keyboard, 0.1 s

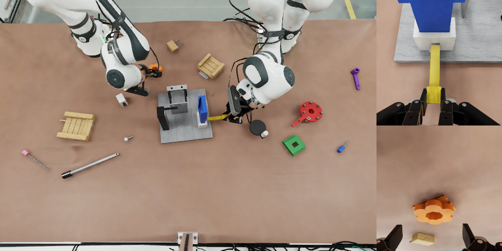R -212 871 627, 17 76 63, -96 0 27, 88. L 161 884 368, -49 87 -5, -11 0 99, 23. Camera 932, -2 94 34, 100 2 0

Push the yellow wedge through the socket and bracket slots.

L> s1 x23
